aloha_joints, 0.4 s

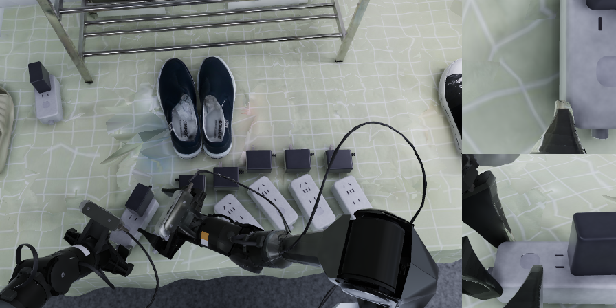R joints 66 110 -45 10 -38 -5, 210 129 74, 47 78 -42, 86 -51 1, 83. L joints -18 58 -10 -22 20 32, 163 217 32, 37 -25 -90, -55 -84 1, 50. Camera -3 -6 854, 39 -2 -92, -7 -100 0
[-0.311, 1.005, -0.170, -0.390, 0.351, 0.553, 0.50, 1.152, 1.927, -0.778, 0.178, -0.672, -0.094, 0.82]

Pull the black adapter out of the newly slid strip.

[-0.311, 1.005, -0.170, -0.390, 0.352, 0.553, 0.48, 1.139, 2.002, -0.854, 0.164, -0.703, -0.076, 0.83]
